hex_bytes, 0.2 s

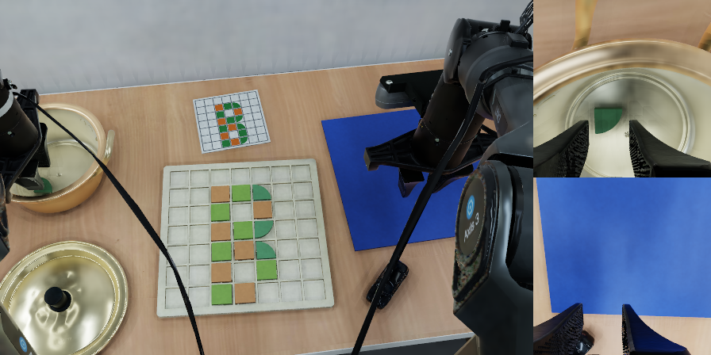R 193 573 337, -3 100 -2, 99 3 14, 34. L -319 620 382, 1 100 0, -1 0 100, 34. Camera 655, 0 86 52, 100 0 0

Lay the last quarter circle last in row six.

81A8627FF7E980F7E4A948017F580C800800800AB5
